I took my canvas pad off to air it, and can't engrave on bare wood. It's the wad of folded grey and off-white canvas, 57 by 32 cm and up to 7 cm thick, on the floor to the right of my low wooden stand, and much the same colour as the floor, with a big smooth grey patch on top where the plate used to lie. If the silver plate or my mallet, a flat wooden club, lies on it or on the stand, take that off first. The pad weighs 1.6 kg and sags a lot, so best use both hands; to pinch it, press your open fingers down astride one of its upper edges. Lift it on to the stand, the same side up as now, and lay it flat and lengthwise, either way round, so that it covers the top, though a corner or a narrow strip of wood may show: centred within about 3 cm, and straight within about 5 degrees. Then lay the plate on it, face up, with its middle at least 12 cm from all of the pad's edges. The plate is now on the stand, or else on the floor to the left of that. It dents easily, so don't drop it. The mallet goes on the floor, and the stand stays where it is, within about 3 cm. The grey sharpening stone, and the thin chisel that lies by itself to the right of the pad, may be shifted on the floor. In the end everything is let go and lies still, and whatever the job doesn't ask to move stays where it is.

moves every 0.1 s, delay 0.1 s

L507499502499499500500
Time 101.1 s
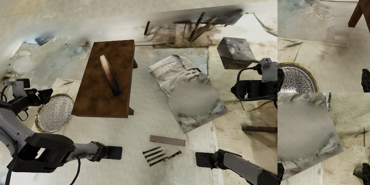C563 R591615301501589545600502493094 L357614316504556583600502494094

L513498504499498499500
L531496508497495498500
L549489513496493498500
L565482516495490498500
L569479517494486498500
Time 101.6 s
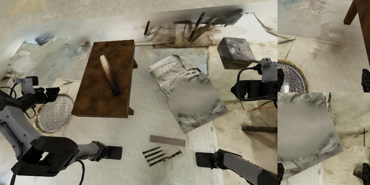C563 R591615301501589545600502493094 L368615319504560580600499496094

L567483516493483496494
L562489516492480495494
L558492515491477494494
L556492513490475494500
L555486511491474495500
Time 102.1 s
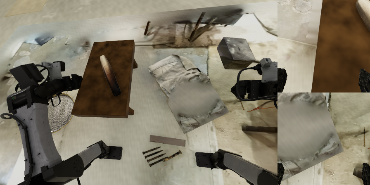C563 R591615301501589545600502493094 L402610328501568573600496502087

L553484512492473496500
L549489512491473496500
L547494510490473496500
L536495506491475498495
L527495501492477499495
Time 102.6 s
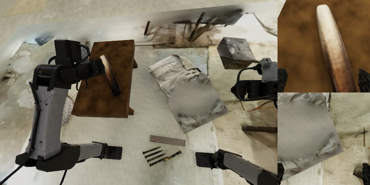C563 R591615301501589545600502493094 L432604337494575565598491519085

L514496496494481500500
L508497494495484501500
L500499492496488502500
L496499493497491502500
L493500493498494503500
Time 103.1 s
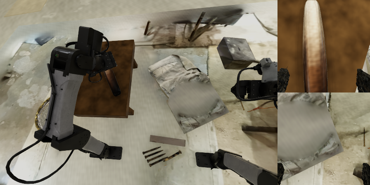C563 R591615301501589545600502493094 L441603338487579559594490533082

L493498494499495503500
L494498495500496503500
L495497496500497503500
L496497497500498502500
L498498498
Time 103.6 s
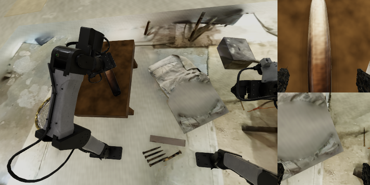C563 R591615301501589545600502493094 L440603337484580558593492537082

hold
hold
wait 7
L500508503498500501500
L500514505497499501500
L498530510494498501500
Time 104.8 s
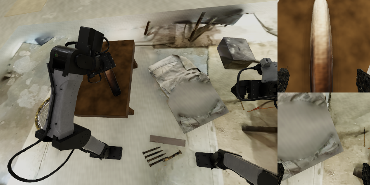C563 R591615301501589545600502493094 L439603337482580557592493538082

L497542515492497501500
L496542519495497500494
L497536522498497499494
L495525520502497498495
L496517519504498497500
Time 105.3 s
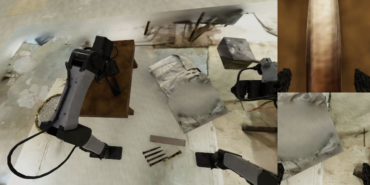C563 R591615301501589545600502493094 L439619339478586546592503539076

L496512516505498497500
L497507513505499497500
L497504511505499497500
L497503510505499497500
L496500508505500497500
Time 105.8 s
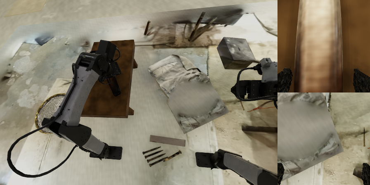C563 R591615301501589545600502493094 L439626342477586545591503541075

L496496506505500497500
L496496505504500497500
L496496505503500497500
L496496504503500497500
L497496503503500497500
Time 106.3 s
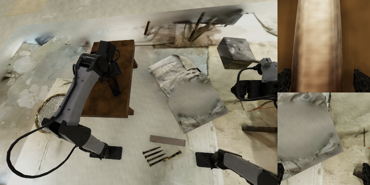C563 R591615301501589545600502493094 L439627344478585547591501541075

L499496502503500498500
L500496501
L500496500
L500496500
L500496499
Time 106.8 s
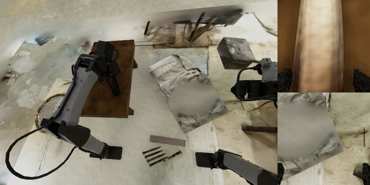C563 R591615301501589545600502493094 L438627345479585548591499542075

L500496499
L500497499
L500498499
hold
hold
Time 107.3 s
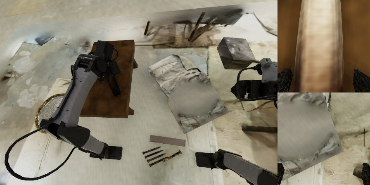C563 R591615301501589545600502493094 L438626344479585549591498542075

hold
L500500499499500500460
L500500499499500500460
L500500499499500500476
L501500500500500500482
L501500500500500500482
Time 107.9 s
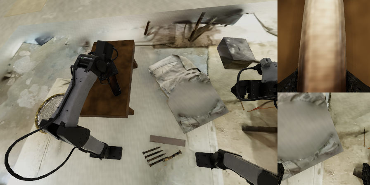C563 R591615301501589545600502493094 L438626344479585549591498542049

L501500500500500500482
L500496500
L500493500
L500483499
L500474498
L499470495
L498474490
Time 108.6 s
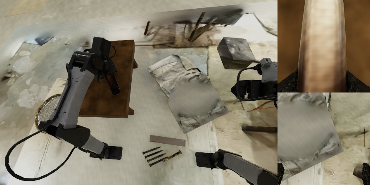C563 R591615301501589545600502493094 L438619344480584551591496541049

L498483487496500502490
L498488487495500502490
L499497492495500502490
L501503497496500502490
L502507500496500501490
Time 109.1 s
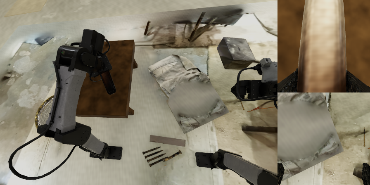C563 R591615301501589545600502493094 L436610339480584551591496542049

L503507503
L503506504
L503504505
L503503505
L502501503
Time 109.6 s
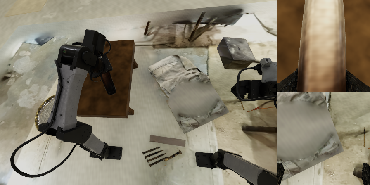C563 R591615301501589545600502493094 L436611339480585549591498542049

hold
hold
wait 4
L506499498
L512499496502501500490
L529500489503502499490
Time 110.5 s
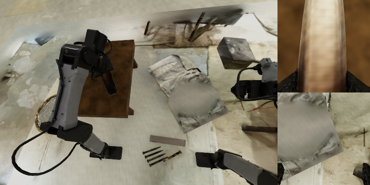C563 R591615301501589545600502493094 L438611339480585549591498540049

L541501483504503498490
L553500477505503497490
L558495474509502496490
L559490474511501495490
L557490474512500494490
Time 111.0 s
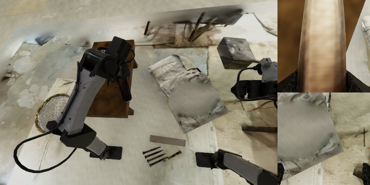C563 R591615301501589545600502493094 L461614331489586550596496529049

L557491477512499494490
L557492479512498494490
L556496482511498494490
L557501486510498495490
L545515491508496497490
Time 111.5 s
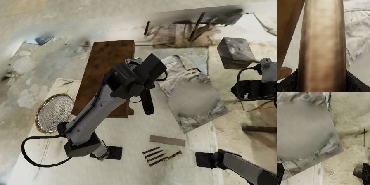C563 R591615301501589545600502493094 L489613316500581558597486518049

L534525495507495498490
L516541500504493500490
L504555504502492502490
L498560504502492502490
L497555504504492499490
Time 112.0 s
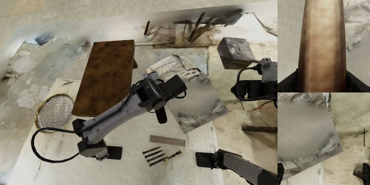C563 R591615301501589545600502493094 L500632311496583556598491520049

L497549503505493497490
L498546503505493497490
L498546503505493497490
L498550503504494498490
L497558502503494500490
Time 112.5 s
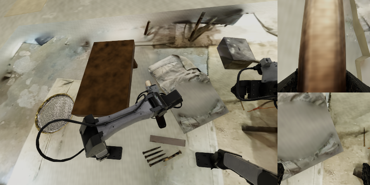C563 R591615301501589545600502493094 L499657309490585552597495526049

L497565501501494502490
L497562501501495503490
L496554501501495503490
L495541501502496502490
L495533502502497502490
